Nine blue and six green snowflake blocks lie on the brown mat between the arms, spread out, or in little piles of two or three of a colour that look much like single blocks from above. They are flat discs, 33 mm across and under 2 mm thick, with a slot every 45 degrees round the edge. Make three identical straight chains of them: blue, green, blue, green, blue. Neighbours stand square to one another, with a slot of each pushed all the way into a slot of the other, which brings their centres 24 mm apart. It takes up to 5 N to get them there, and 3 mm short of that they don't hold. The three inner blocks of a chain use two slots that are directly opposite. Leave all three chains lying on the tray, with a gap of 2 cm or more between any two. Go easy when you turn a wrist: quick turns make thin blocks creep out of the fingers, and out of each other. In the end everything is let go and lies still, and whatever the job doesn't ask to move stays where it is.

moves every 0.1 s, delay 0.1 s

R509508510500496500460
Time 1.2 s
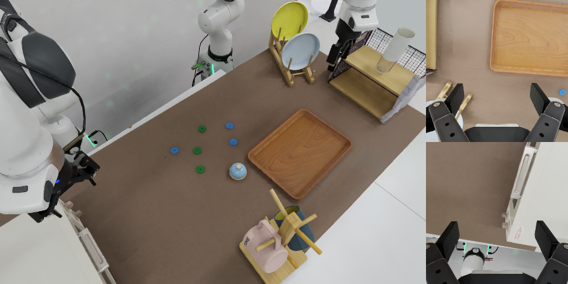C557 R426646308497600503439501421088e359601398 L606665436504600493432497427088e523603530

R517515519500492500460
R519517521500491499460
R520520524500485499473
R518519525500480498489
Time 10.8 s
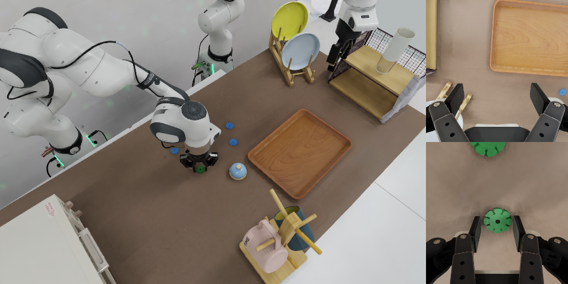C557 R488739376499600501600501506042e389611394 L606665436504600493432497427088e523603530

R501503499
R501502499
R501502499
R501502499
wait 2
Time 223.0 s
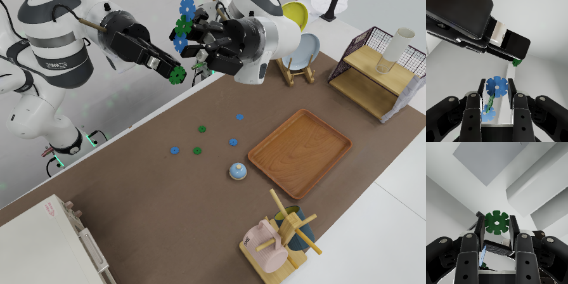C557 R487581336568495427554571545032e334602406 L489569340434457438554530421032e518619495

R493499503
R494500502
R495501502
R496504501
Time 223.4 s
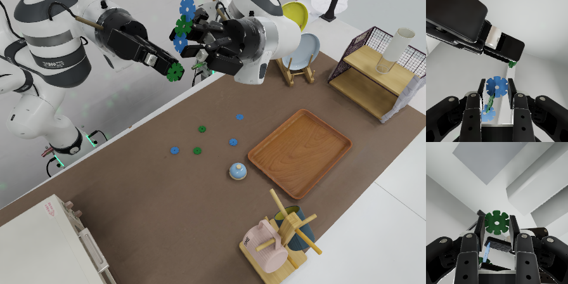C557 R486579337569494428554570546032e333602406 L489569340434457438554530421032e518619495

R498506500
R498506500
R499504500
hold
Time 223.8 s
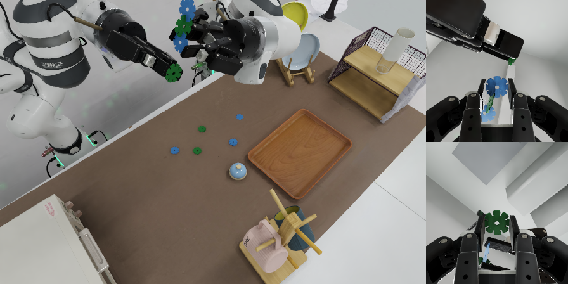C557 R486580337569494428554570546032e333602407 L489569340434457438554530421032e518619495

hold
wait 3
L499502499
L498504498499500500490
L498506497
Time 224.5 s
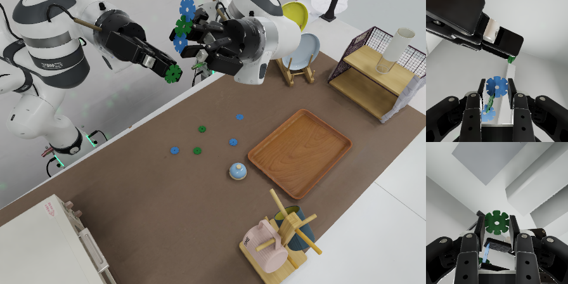C557 R485581337569495428554570546032e332602407 L489569340434457438554530421032e518619495

L497507496
L497506496498499500490
L498505496497499500490
L497505496497499500490
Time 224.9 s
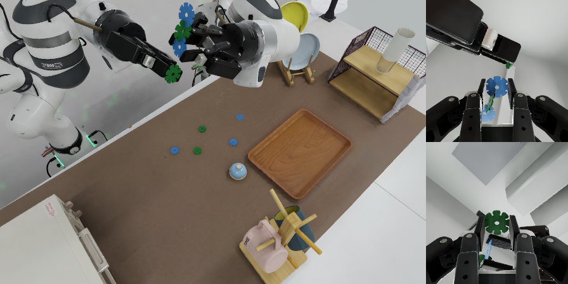C557 R485581337569495428554570546032e332602407 L488571339434457439553531421032e518619495

L497504495
L498503496
L498502496
L499501496
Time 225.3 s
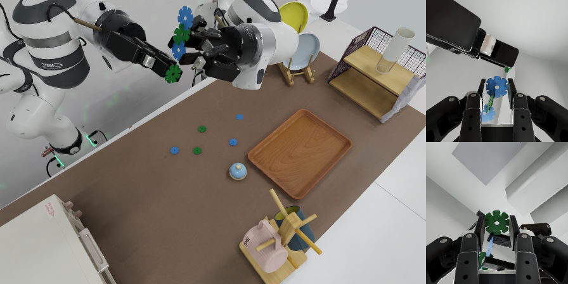C557 R485581337569495428554570546032e332602407 L488572339434457439554530421032e518619494

L499500496
L499500496
L499500496
L500499497
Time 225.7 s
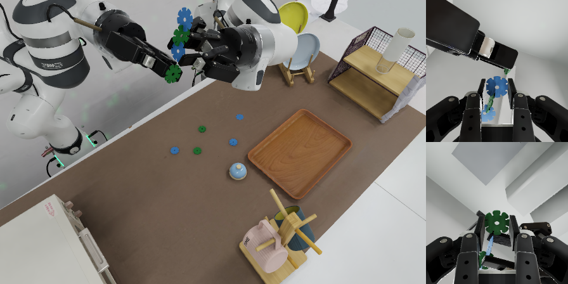C557 R485581337569495428554570546032e332602407 L487573339434457439554529421032e518619494

L501498498
L501497499
L501497499
L501498499
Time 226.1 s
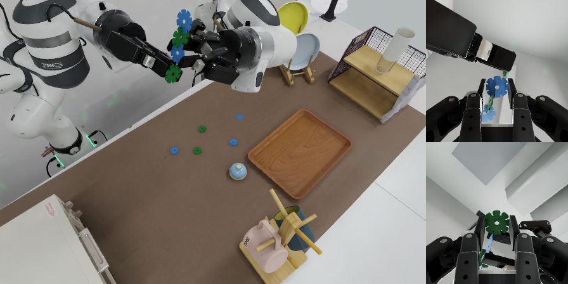C557 R485581337569495428554570546032e332602407 L487573338434456439554529421032e518619494

hold
hold
hold
hold
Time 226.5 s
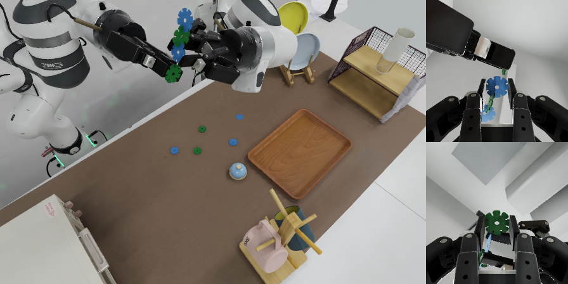C557 R485581337569495428554570546032e332602407 L488572338434456439554528421032e518620493

hold
L498502500
L497503500
L498503500
L498503500
L499503500
L499502500
L499502500
L499502500
L499502501
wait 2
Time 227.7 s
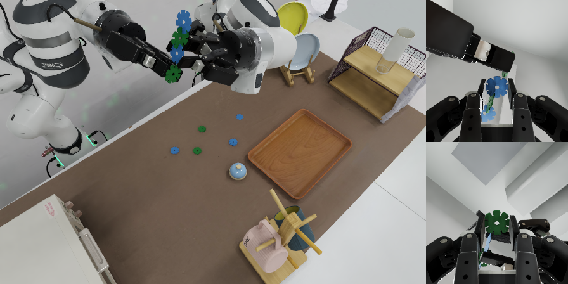C557 R485581337569495428554570546032e332602407 L487573338434456439554528421032e518620493

hold
hold
hold
hold
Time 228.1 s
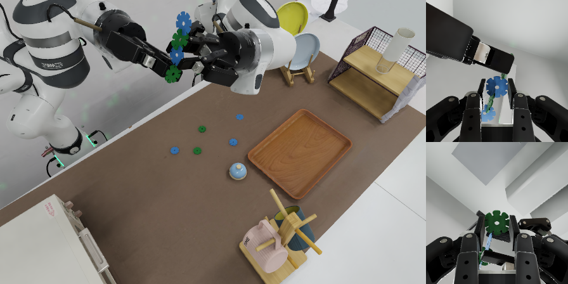C557 R485580337569495428554570546032e332602407 L487573338434456439554529421032e518620493

hold
L500500501
L499501501
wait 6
L500502500
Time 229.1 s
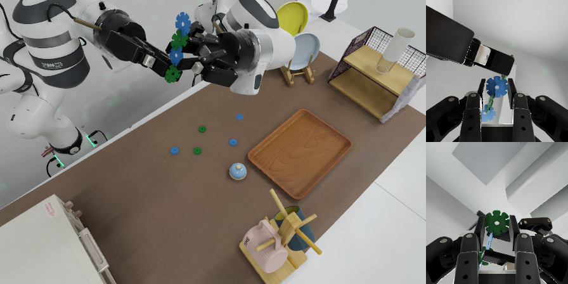C557 R485580337569495428554570546032e332602406 L487574338434456439554529421032e518620493

L500503499
L500504498
L500504498
L500504498
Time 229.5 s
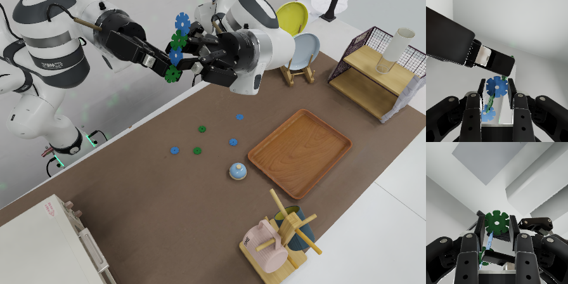C557 R485580337569495428554570546032e332602406 L487574338434456439554529421032e518619493

L500504498
L500504498
L500504498
L500504498
L500504498
L500504498
L500503498
L500503498
L500503498
L500503498
L500502498
L500502499
L500502499
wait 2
R499498501501500499490 L501500498498499497490
R499498501502500498490 L502499498496497496490
R499498501500500500490 L503500497498499498490
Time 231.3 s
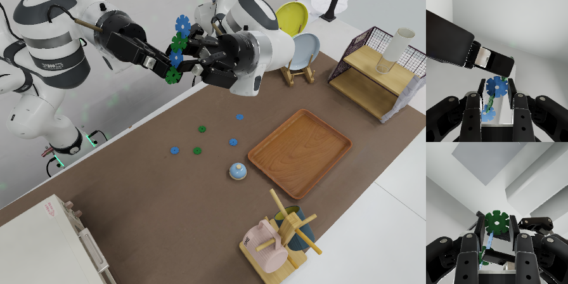C557 R485581337569495428554570546032e332602406 L487575338434456439555528421032e518620493

R499498501498500502490 L503500496502501501490
R499498501499500501490 L503502495500500500490
R499498501500500500490 L502504494498499498490
R500498501502500498490 L501506493500500499490
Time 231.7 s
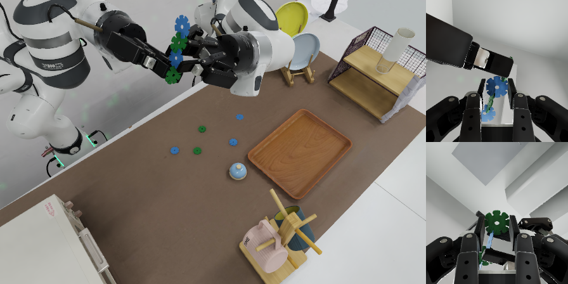C557 R485581337569495428553571546032e332602406 L486575338434456439555526421032e518620493

R500498501503500496490 L501509493503501502490
R500498501500500499490 L500510493503501502490
R499497502497500503490 L498510494503501502490
R499496502498500501490 L498509495503501502490
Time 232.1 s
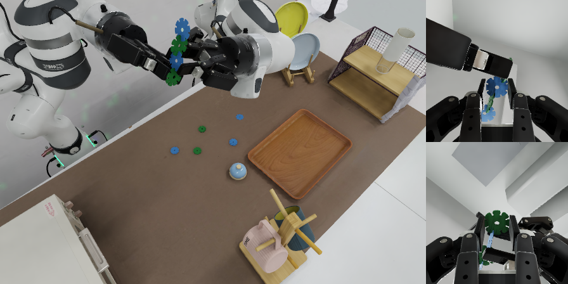C557 R486582336569495427554570546032e333602406 L487576337434456439555526421032e518620493

R499495503500499499490 L497507496503501502490
R499494503 L498504498
R499494503 L498501499
R499494503 L499499501
R499494503 L499499501
R499494503 L499499501
R499494503 L499499501
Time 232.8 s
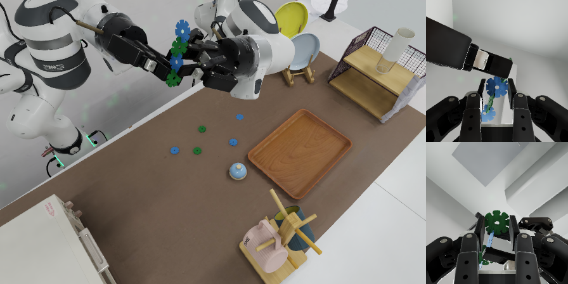C557 R486582336569495427553571546032e333602406 L487576337434456439555526421032e518620493

R499494503 L499499501
R499494503
R499495503
R499496502
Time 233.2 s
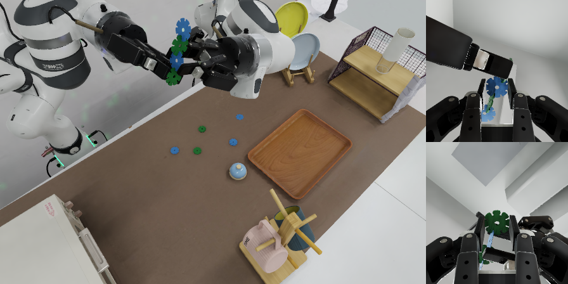C557 R486581337569495428554570546032e333602406 L487575337434455439554528421032e518620493

R499498502 L498502499
R499498501 L498503499
R499499501 L498503499
L498504499
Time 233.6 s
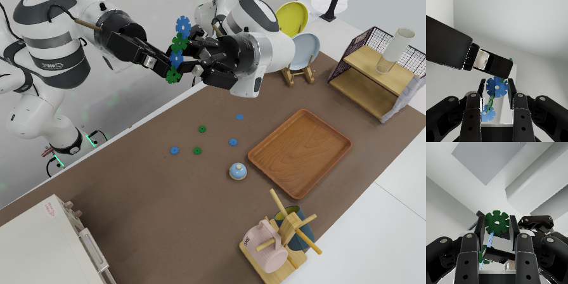C557 R486581337569495428554570547032e333602406 L487575337434455440554528421032e518620493

L499504499
L499505498
L499505498
R499501500501500499490 L501503497499498498490
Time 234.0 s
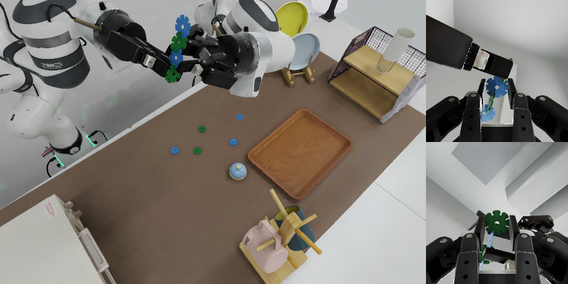C557 R485580337569494428554570546032e333602407 L487574338434455440554528420032e518620493

R499501500502500498490 L503501497497497496490
R499501500500501501490 L503502496499498498490
R499501500497501504490 L503503495502500500490
R499502499498501503490 L503505494500499498490
R499503499499501501490 L503506493498497496490
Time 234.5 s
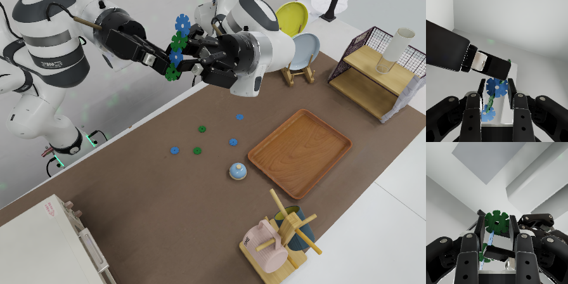C557 R485579337569494428554570547032e332602407 L487574338434455440554527420032e518620493

R499505498502501500490 L502508492500498498490
R499505498503501498490 L501511492502500500490
R499505498500501501490 L500513492
R499505498497501505490 L499514492
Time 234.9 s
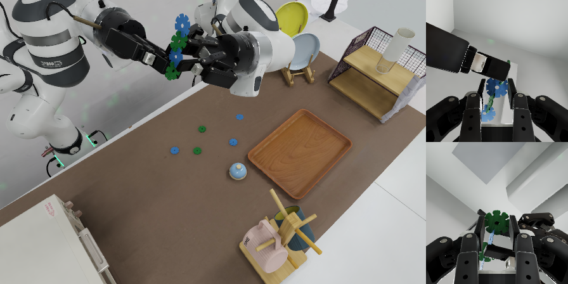C557 R485579338569494428555569547032e333602407 L486574338434455440554527420032e518620493

R499504498498501504490 L498514493
R499504498499501502490 L498513494
R500503499 L498510495
R500503499 L499508497
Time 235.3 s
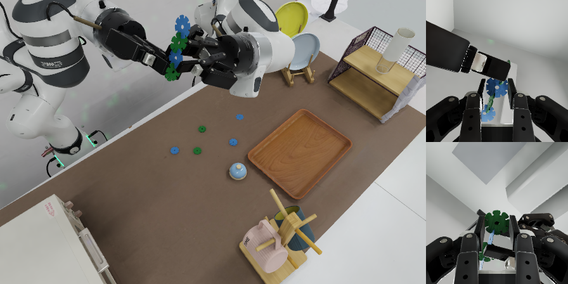C557 R485580337569494428554570546032e333602407 L486574338434455440554527420032e518620493

R500503499 L499505498
R500503499 L499505498
R500503499 L500505498
R500503499 L500505498
R500503499 L500505498
R500503499 L500505498
R500503499 L500505498
R500503499 L499505498
R500503499 L499505498
R500503499 L499504498
R500502499 L500504499
L500503499
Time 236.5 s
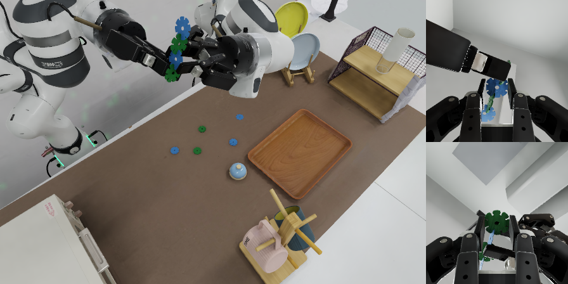C557 R485580337569494428554571546032e333602407 L486575337434455439554528421032e518620493

L500502499
hold
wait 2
R500500500500500500514
R500500500500500500510
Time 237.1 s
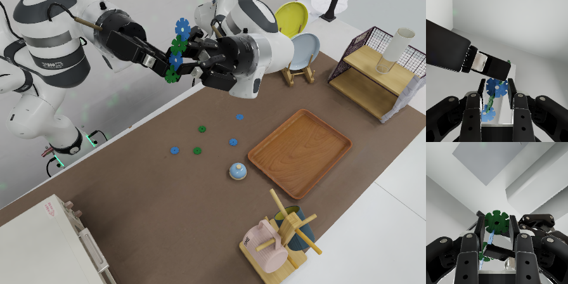C557 R485580337569495427554571546032e333602407 L486575337434455439554529421032e518620493

R500500500500500500510
hold
R499504497 L501491503
R499504496 L501491503
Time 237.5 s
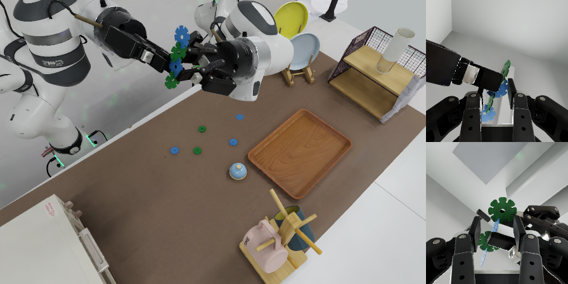C557 R486579338569494428554571545042e333602407 L486578336434457438555529421032e518620493

R500504495 L501491503
R502504494 L501491503
R502504494 L501491503
R502504494 L501492503
R502505494 L501493502
R502505495 L500496502
R503505495 L500498501
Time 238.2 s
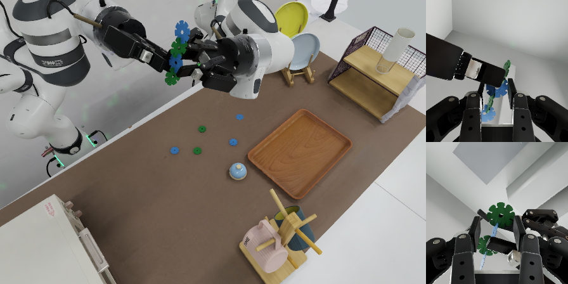C557 R485579338569494428554571545042e333602407 L486576337434456439555528421032e518620493

R503505495
R503505496
R503505497
R504505498
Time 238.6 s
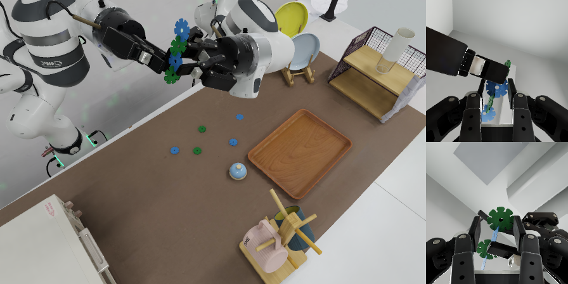C557 R485579337568494427554571545042e333602407 L486576337434456439554528421032e518620493

R504505499
R504504499
R503503500
hold
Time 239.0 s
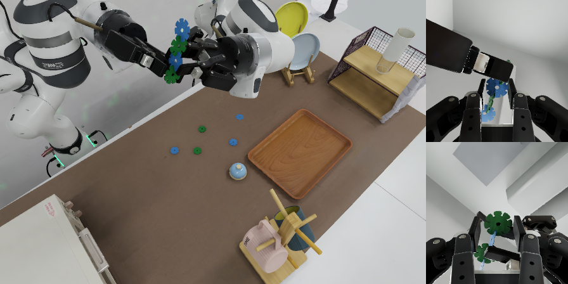C557 R486581336568495427554571545042e333602407 L486576337434456439554528421032e518620493

R501498501
R500497502
R500497502
R500497502
R500497501
R500498501
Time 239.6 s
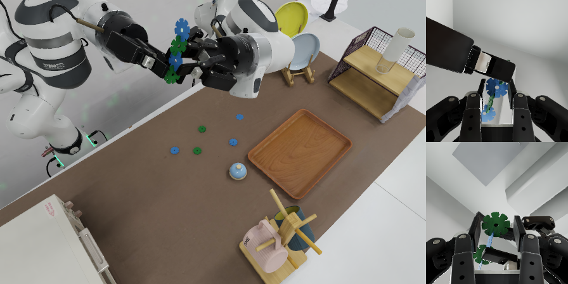C557 R486581336569495427554571546042e333602407 L486576337434456439554528421032e518620493

hold
hold
hold
R500500500500500500460
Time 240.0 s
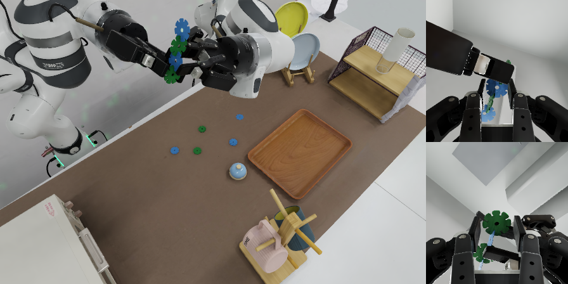C557 R486580336569495427554571546042e333602407 L486576337434456439554528421032e518620493

R500500500500500500460
R500500500500500500460
R500500500500500500468
R500500500500500500468 L500500500500500500514
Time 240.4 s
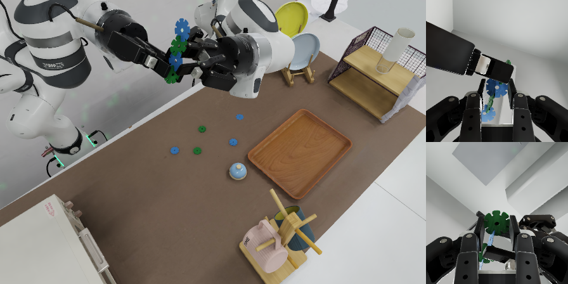C557 R486580336569495428554571546032e333602407 L486576337434456439554528421032e518620493

R500500500500500500468 L500500500500500500510
L500500500500500500510
hold
hold
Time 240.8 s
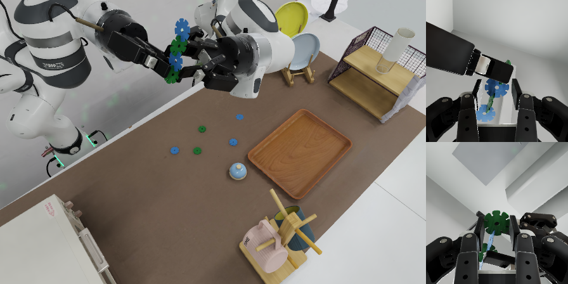C557 R486580336569495428554571546032e333602407 L486576337434456439554528421042e518620493

hold
L509507509500499498500
L519514518499499497500
L528519528499499495500
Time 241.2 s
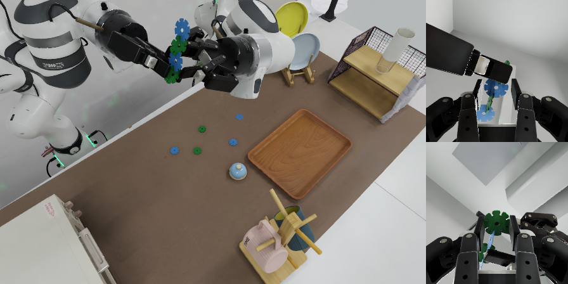C557 R486580336569495428554571546032e333602407 L487576337434456439554528421042e519620493

L524515527499498495500
L523517531498497490500
L519521535496496486500
L516523535496497483500
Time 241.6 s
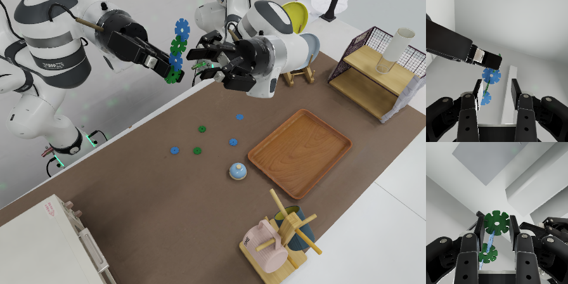C557 R486580336569495428554571546032e333602407 L495581342432459440555524420042e522616499

L516530537495497480500
L515535539495498477500
L511534536496498479500
R499500500502500498490 L509536536495498478500
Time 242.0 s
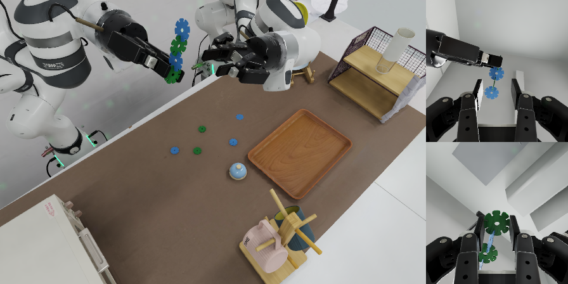C557 R486580336569495428554571546032e333602407 L501588350427466441560511421042e522612506

R499500500503499497490 L508538537494499477500
R499501500503499497490 L505535534495499479500
R499501499505499495490 L505537534494500478500
R499501498506500493490 L505539535494500477500
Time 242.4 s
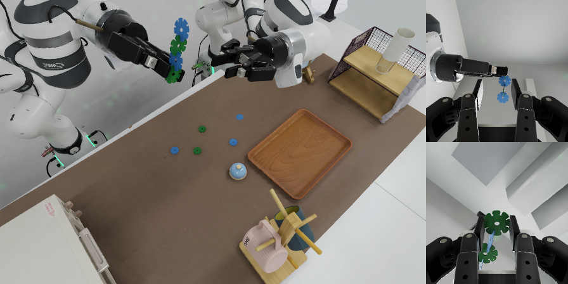C557 R486580337569495428555568548032e333602407 L505597358422476442561495421042e522609511

R499501498506500494490 L503534532494501479500
R499501498507500492490 L503536533494501479500
R499501498509500491490 L503539534493502477500
R499501498508500492490 L501534530494502480500
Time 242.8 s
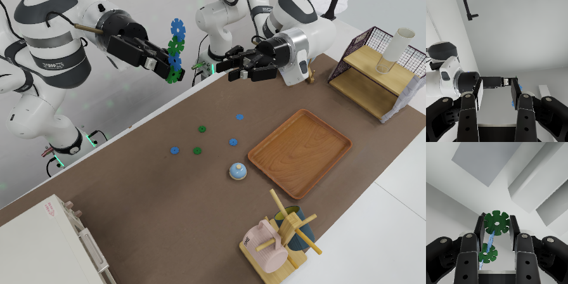C557 R486580337569495428560560553032e333602407 L507607365418487444558479421042e522607515

R499501498509500490490 L502536532493502479500
R499501498511499488490 L502538533493503477500
R499501498509500490490 L501533530494503480500
R499501498511499488490 L503534532493504479500
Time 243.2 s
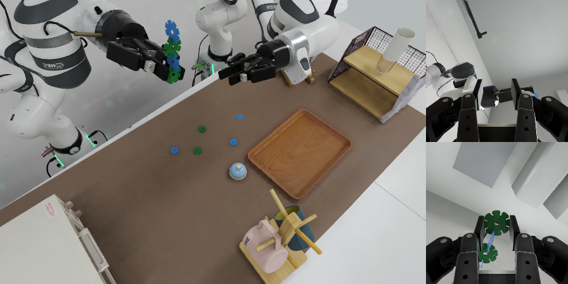C557 R486580336569495428565547560032e333602407 L508617372416499446551464422042e521606519

R499501499513499485490 L504536534492505478500
R499501499512499487490 L503531530493504481500
R500500500513499486490 L504533531493505480500
R500500500514499484490 L504536533492506478500
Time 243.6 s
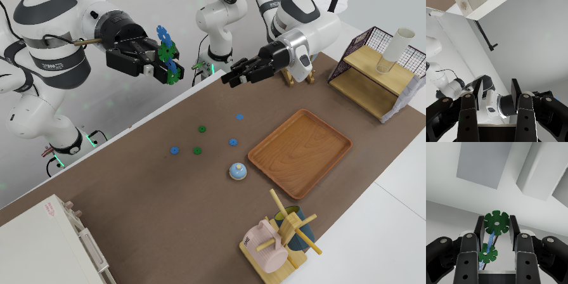C557 R486581336569496428570529565032e333602407 L510626378414510449540451423042e520605522

R500500500511499487490 L503530529493505481500
R500500500512499486490 L504532531493506480500
R499500500514499484490 L505535534492507478500
R499499500511500486490 L504530530494506481500
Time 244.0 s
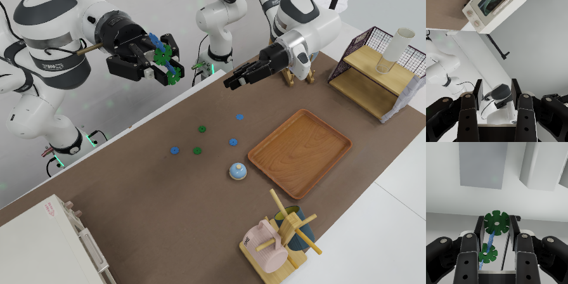C557 R486581336570496428572508569032e333602406 L511636384414521453527440425042e519604524

R499499500512500485490 L505531532493507480500
R499499500514500484490 L506534535493508479500
R499499499511500487490 L505528530494507482500
R498498499512500486490 L506530532493508481500
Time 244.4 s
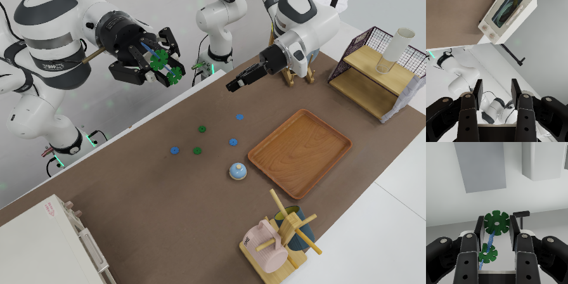C557 R486581336570497429570486570032e333602406 L512645391416533457511432428042e518603527

R498498499514500484490 L507533535493510479500
R498498499511501486490 L507528530494508482500
R498498499512501485490 L508529532494509481500
R498498500514500484490 L509532534493510479500
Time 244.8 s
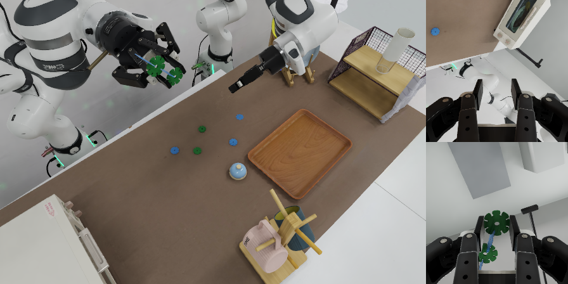C557 R486581336570497429566466567032e333602405 L514653398418543461494427432042e517602529

R498498500511500487490 L508527529494509481500
R497498499512500485490 L509529531494509480500
R497497499514500483490 L511532533493510478500
R497497499511501486490 L510527528494509481500
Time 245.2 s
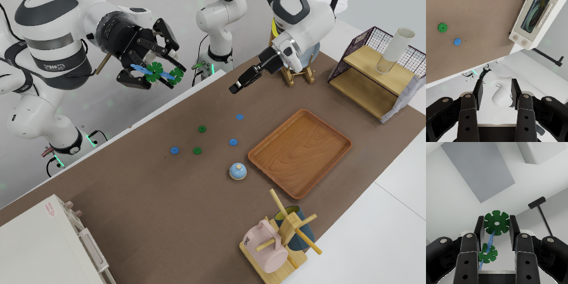C557 R487581336571497429559447561032e333602405 L516662405422554467476426437042e515602532

R497497500512501485490 L510529530494510480500
R497497500513501484490 L512532532494512479500
R497497500511501486490 L510526527495510482500
R496497499512500485490 L510528529495511481500
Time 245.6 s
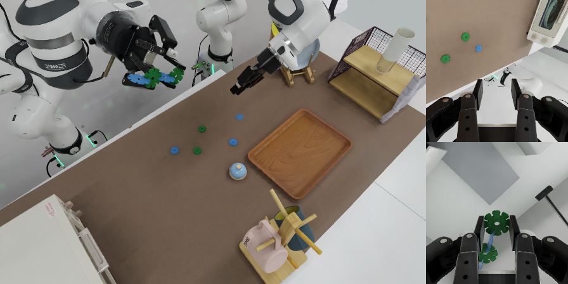C557 R487581336570497429549430552032e333602405 L518670412428564472459428444042e513601535

R496497499514500483490 L511531531494513478500
R496497499511500486490 L509525526495510481500
R496497500512500485490 L509527529495512480500
R496497500514500483490 L511530532495514479500
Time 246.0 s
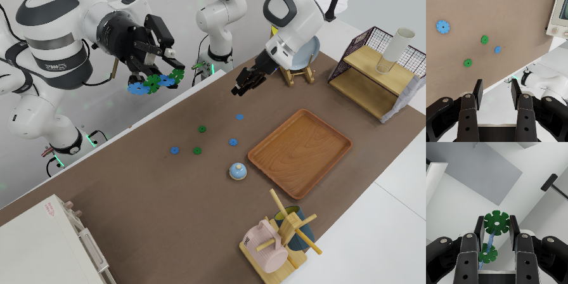C557 R487581336571497429537416541032e333602404 L520678418435573476443434452042e511601538

R496497500510501487490 L510524527496511482500
R495497500512501485490 L510527527496513481500
R495497500514500483490 L512531529496515478500
R495497500511500486490 L510524524497512482500
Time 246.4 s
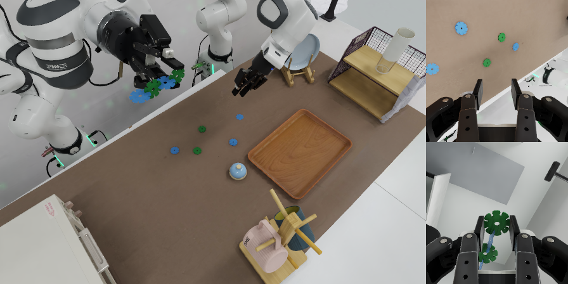C557 R487581336571497429524407528032e333602404 L523687425444581481429442461042e508601541

R495497499512500485490 L510526525497514481500
R494497500514500483490 L511529526497516479500
R494497500517500480490 L512536527497519476500
R494497500518500479490 L511539527498520475500
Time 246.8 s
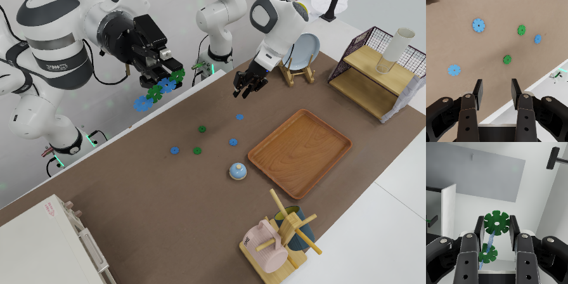C557 R487582336571497430508401512032e333602403 L525696431455588487416453472042e506601543

R494496500519500478490 L510540526499521475500
R494496500519500478490 L510540524499521475500
R494497500519500477490 L509539521500522475500
R493497501520500477490 L508539518500522475500
